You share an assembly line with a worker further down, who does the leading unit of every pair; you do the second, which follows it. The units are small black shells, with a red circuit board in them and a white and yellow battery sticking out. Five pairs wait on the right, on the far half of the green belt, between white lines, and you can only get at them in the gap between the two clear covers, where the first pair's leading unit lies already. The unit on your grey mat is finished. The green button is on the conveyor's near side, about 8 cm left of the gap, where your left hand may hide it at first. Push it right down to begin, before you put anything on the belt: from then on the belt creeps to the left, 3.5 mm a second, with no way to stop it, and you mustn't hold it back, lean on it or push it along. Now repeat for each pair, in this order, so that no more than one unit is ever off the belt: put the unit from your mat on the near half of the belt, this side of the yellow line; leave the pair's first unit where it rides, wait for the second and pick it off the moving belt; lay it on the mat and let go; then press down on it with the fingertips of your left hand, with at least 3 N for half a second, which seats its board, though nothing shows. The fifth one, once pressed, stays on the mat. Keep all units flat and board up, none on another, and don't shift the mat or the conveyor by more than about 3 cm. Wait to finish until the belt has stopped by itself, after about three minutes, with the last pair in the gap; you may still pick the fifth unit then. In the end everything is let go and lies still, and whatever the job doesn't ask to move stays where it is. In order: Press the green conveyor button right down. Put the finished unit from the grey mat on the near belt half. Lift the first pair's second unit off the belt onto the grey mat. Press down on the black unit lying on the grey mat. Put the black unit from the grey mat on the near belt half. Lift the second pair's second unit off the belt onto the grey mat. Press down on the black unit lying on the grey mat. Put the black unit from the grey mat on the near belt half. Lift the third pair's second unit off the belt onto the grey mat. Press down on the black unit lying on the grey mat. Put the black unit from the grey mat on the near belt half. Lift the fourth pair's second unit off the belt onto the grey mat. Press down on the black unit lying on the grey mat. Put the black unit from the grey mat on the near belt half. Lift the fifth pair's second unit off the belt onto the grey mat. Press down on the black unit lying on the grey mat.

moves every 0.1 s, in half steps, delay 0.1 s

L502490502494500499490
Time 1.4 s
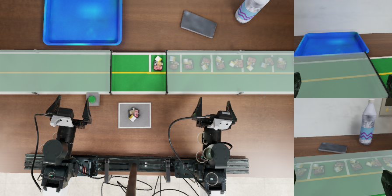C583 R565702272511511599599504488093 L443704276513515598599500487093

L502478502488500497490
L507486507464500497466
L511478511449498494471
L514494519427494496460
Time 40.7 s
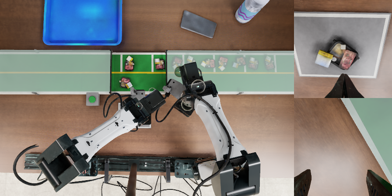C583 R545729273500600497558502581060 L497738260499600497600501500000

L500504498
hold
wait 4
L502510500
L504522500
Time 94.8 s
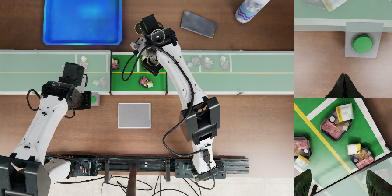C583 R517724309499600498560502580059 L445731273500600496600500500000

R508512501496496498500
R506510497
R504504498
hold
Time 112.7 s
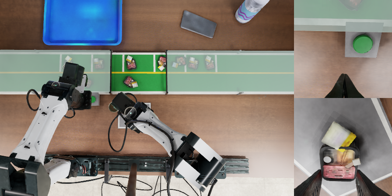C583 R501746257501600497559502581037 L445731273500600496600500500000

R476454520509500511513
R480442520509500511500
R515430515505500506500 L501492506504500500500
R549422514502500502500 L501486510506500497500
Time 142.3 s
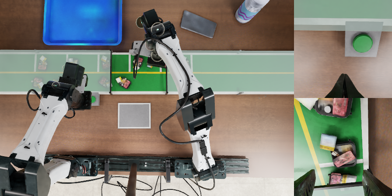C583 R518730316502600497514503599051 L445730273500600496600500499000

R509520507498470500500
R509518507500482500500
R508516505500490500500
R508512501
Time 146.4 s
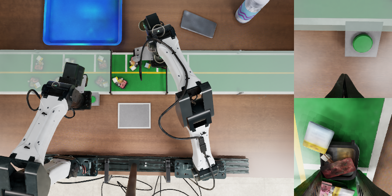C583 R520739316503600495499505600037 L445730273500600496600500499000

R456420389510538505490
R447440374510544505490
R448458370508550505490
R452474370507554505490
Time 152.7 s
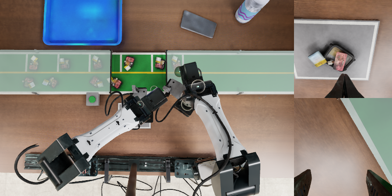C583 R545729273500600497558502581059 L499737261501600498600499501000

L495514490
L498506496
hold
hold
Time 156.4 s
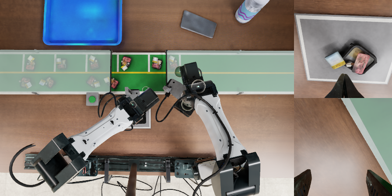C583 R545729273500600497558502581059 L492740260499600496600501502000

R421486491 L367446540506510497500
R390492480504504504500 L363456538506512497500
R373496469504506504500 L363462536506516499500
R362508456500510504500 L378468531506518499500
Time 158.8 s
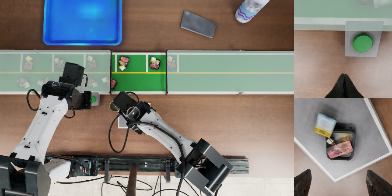C583 R502739257500600497558502581059 L445731273500600496600500500000

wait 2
R498510502500498500495
R498520504500496500495
R500528504
R502530502
R502526502
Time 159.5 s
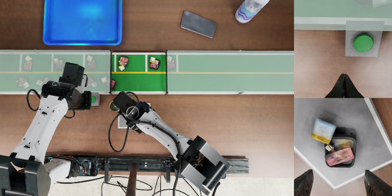C583 R502743257500600497558502581055 L444731273500600496600500500000

R504520500
R504514502
R502510502
R502506502
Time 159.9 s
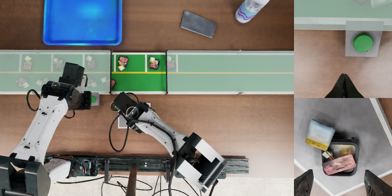C583 R502746257500600497558502581055 L444731273500600496600500500000

R502504502
hold
hold
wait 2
R502500502500496500472
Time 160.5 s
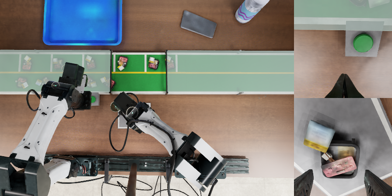C583 R502747257500600497558502581055 L444731273500600496600500500000

R502500502500496500472
R500500500500498500487
R500500500500498500492
R500500500500500500492
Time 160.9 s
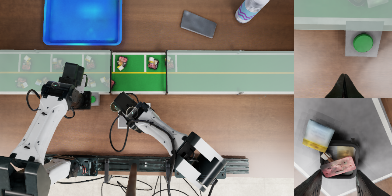C583 R502747257500600497557502582037 L444731273500600496600500500000

R500498500500500500492
R487482511504500504490
R476466520509500509490
R476452522509500509490
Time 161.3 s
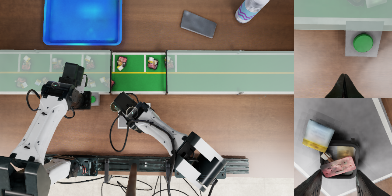C583 R502747257500600497556502583037 L444731273500600496600500500000

R478438522509500509490
R485420537507500507490
R491406555505502506490
R489408607509502507490
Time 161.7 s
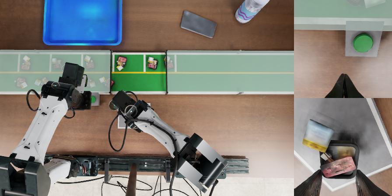C583 R502742258502600496556503583036 L444731273500600496600500500000

R491418647511502509490
R498456659508500505490
R507488648
R506510610502496500490
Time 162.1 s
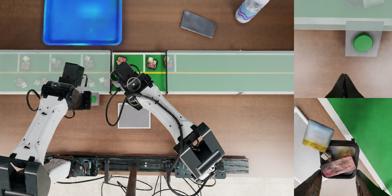C583 R501732281499600499559502580036 L444731273500600496600500500000

R501516582
R504520540500496500490
R507524515498498498490
R507516509
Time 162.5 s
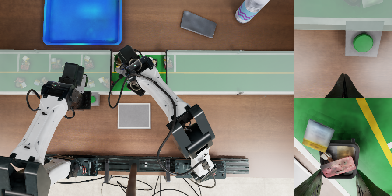C583 R503737291500600496558503581036 L444731273500600496600500500000

R505512508
R507508505
R506506503
R506504503
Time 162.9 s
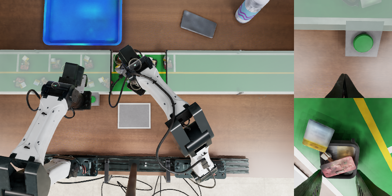C583 R502739291500600497557503582036 L444731273500600496600500500000

R506504503
R506502503
R506502503
R504502502
hold
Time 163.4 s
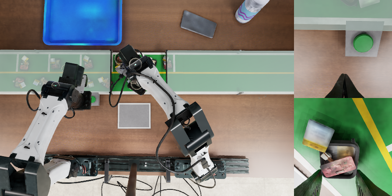C583 R503739292500600496558503581036 L444731273500600496600500500000

hold
hold
R495480510506500503517
R486460521513500507517
R488446521513500507512
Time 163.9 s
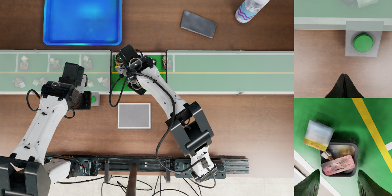C583 R503739292500600496558503581046 L444731273500600496600500500000

R490432521511500507500
R507414536508500505500
R522404548506500503500
R547404578508500505507
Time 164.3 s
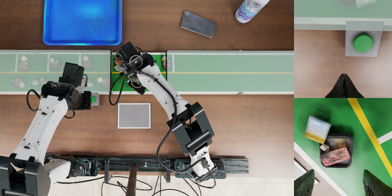C583 R504734293501600495559503581052 L444731273500600496600500500000

R563418597510498505507
R560452587508496503500
R548480568504492500500
R529504534498490498500
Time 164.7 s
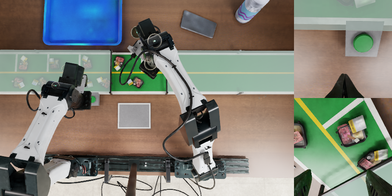C583 R515724307499600499561502579059 L444731273500600496600500500000

R517514515498492498500
R508510505498494498500
R504506502
R502504502
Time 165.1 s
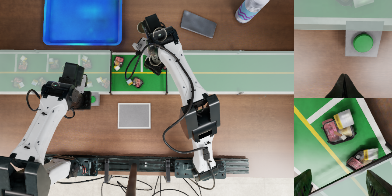C583 R519726310500600496559503581059 L444731273500600496600500500000

hold
hold
hold
hold
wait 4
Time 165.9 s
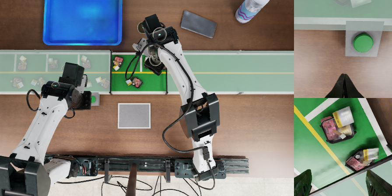C583 R519727310500600496558503581059 L444731273500600496600500500000

hold
hold
hold
hold
R498498502
R500498502
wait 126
R496498502502508500500
R492496505504516502500
R488502503502540502495
R484508499500562500495
R478514500500578500493
R476522500500588500500
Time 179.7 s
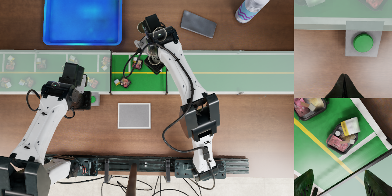C583 R519727310500600496572503569054 L444731273500600496600500500000

R476528500500578500500
R476534498500566500500
R481542494496546498500
R487544491494532499500
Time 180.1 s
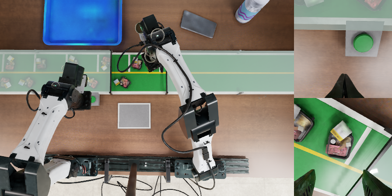C583 R517728311498600499591502542051 L444731273500600496600500500000

R489542493496518498500
R491544491494510499500
R491538491494506499500
R491532493494504499500
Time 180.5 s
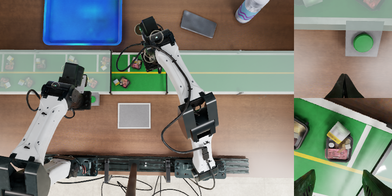C583 R516730310498600499595502530051 L444731273500600496600500500000

R491528493494502499500
R491528493494502499500
R491528493494502499500
R491528493494502499500
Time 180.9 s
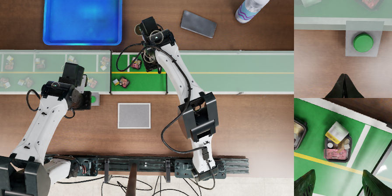C583 R516731310498600499596502530051 L444731273500600496600500500000

R491528493
R493520495
R498510496
hold
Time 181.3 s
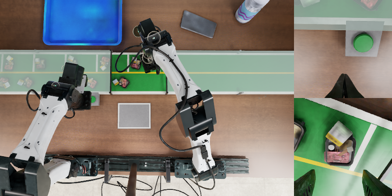C583 R515734309499600497596502529051 L444731273500600496600500500000

hold
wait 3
R496508500
R492514503
R492522501
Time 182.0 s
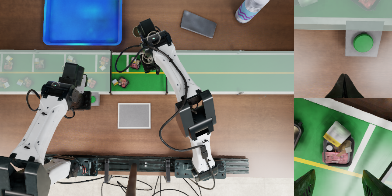C583 R515734310499600497596502529051 L444731273500600496600500500000

R492528499
R496524496
R498520496
R498514498
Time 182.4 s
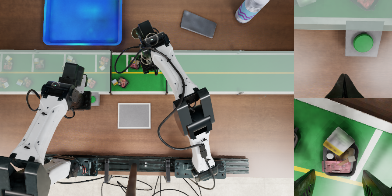C583 R514738310499600497596502529051 L444731273500600496600500500000

R498512498
R498508498
R498506498
hold
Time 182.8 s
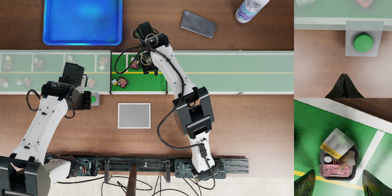C583 R514740310499600497596502529051 L444731273500600496600500500000

hold
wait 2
R500502500500498498477
R500500500500500498477
R500498500500500500489
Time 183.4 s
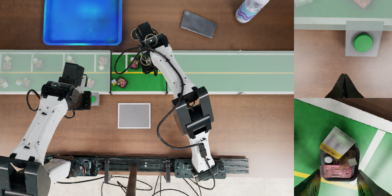C583 R514740310499600497596502529039 L444731273500600496600500500000

R500498500500500500491
R500498500500500500491
R500498502500500500491
R495476512506500503490
R490454523515500507490
R495450512510500505490
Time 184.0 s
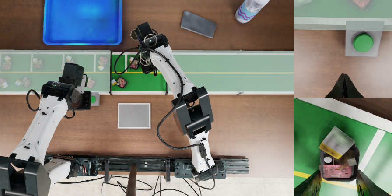C583 R513740309499600497596502529037 L444731273500600496600500500000

R498446502506498503490
R490428475506488503490
R482412453510480503490
R468412414512464505490
R464424387510452505490
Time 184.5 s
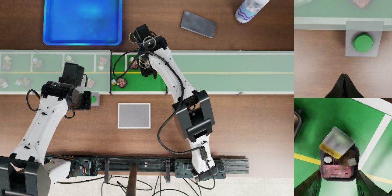C583 R512736304500600496594502533037 L444731273500600496600500500000

R462452371508446505490
R462472371508444505490
R464490369506444503490
R465500373506444503490
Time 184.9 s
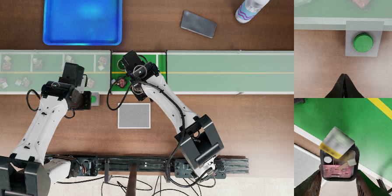C583 R505732281500600496582502557037 L444731273500600496600500500000

R470518386504450504490
R477532400504456504490
R488542433502468502490
R496542456500478500490
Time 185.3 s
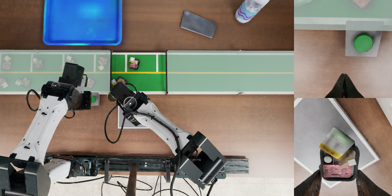C583 R500739262501600496564503576037 L444731273500600496600500500000

R496528482502488502490
R501524492502492500490
R503520494500494500490
R504516498
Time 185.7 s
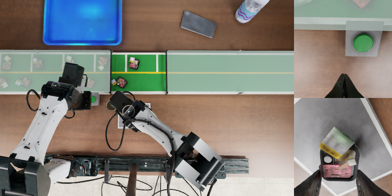C583 R499745258500600496560503580037 L444731273500600496600500500000

R504506500
hold
hold
hold
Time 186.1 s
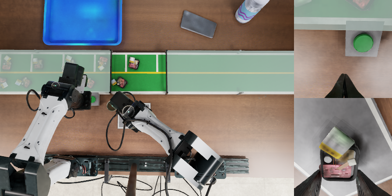C583 R499746258501600496560503580037 L444731273500600496600500500000

R491482509507496505519
R478464520511496511519
R480452520511498511513
R482438520511498511500
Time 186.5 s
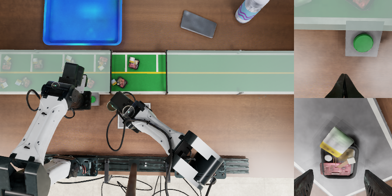C583 R499746258501600496559503580055 L444731273500600496600500500000

R512424519509498507500 L503492506502500498500
R544416520507498505500 L503486512506500497500
R582414537507498505500 L515484513506500497500
R611420552508498505500 L527480514506500499500
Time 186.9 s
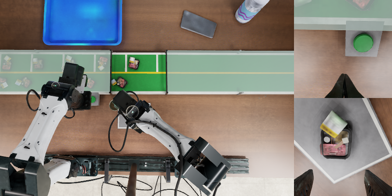C583 R504738258500600497559503581055 L444731273500600496600500500000

R633438552506494503500 L561480505
R641454546504490502500 L592482498506500497500
R632466540504488500505 L625488483504496498500
R620470536504486500505 L645492477504492496500
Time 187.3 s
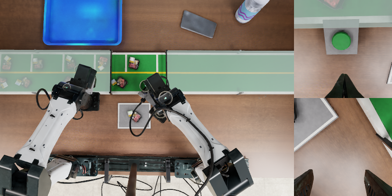C583 R526729268499600499563502578056 L455729272500600498600500496000

R592482524504484500500 L658500472502488498500
R572490516502484498500 L658508466498484498500
R549498506498486498500 L648516471498482498500
R536502503496490498500 L638520476500482498500
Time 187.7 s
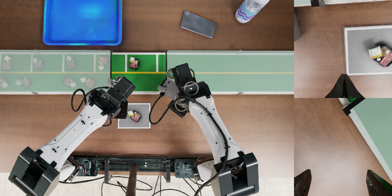C583 R541728273500600499560501580060 L479729265500600498600500493000

R524506500498494498500 L607526482500484498500
R516508499 L579532487498486498500
R512506495 L541536488496488500500
R510502497 L521538488496492502500
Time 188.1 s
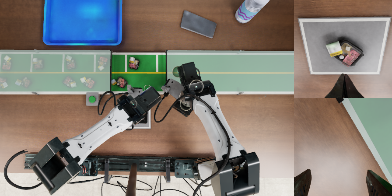C583 R544729273500600498558502581060 L494733261500600498600500497000

R508500499 L513530491496496502500
R508500499 L505530490
R508500499 L501526490496498504500
R506500499 L501522488496500504500
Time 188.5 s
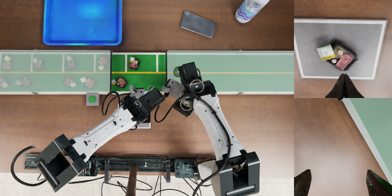C583 R544729273500600497558502582060 L497736262500600498600500500000

L499522488496500504500
L499522488494500505500
L497522488494500505500
L497520488494500505500
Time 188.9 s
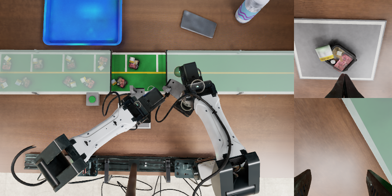C583 R545729273500600497558502582060 L497737261500600498600500501000

L499516488
L501510492
L500504498
hold
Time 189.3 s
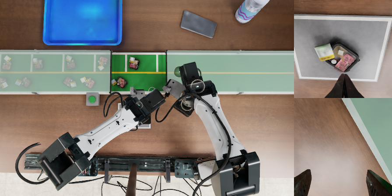C583 R545729273500600497558502582060 L496739260498600497600502500000

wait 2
L498512498
L495522494
L493534493
L493540495
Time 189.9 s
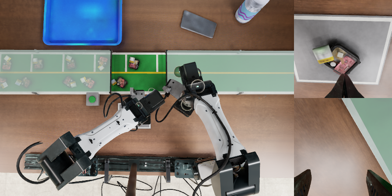C583 R545729273500600497558502582060 L496741260499600497600501501000

L496534496
L496528496
L500518498
L500512498
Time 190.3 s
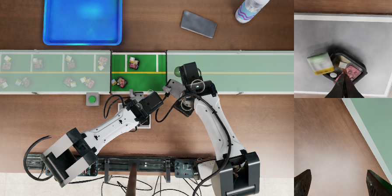C583 R545729273500600497558502582060 L495747259499600496600501501000

L500512498
L500512498
L500512498
L500512498
L500512498
L500512498
L500512498
L500512498
L500512498
L500512498
L500512498
L500512498
L500512498
L500512498
L500488502502502500500
L502462504506502495500
L475438512506502495500
L450414521505502493500
L411408536507502491500
L378420547509504493500
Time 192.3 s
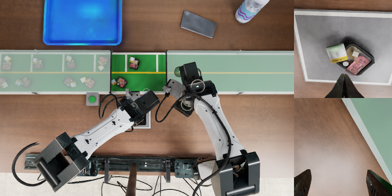C583 R545729273500600497558502582060 L492742259498600496600502501000

L353440545508508497540
L349450544506512499540
L355460541506516501540
L365466538506518501521
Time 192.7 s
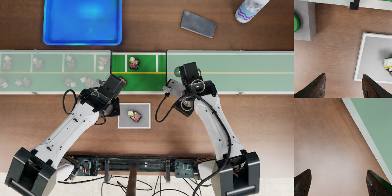C583 R545729273500600497558502582060 L466731268501600497600499508043

L392476528506520501512
L415484520504520502500
L443492509500520502500
L456498504498516502500
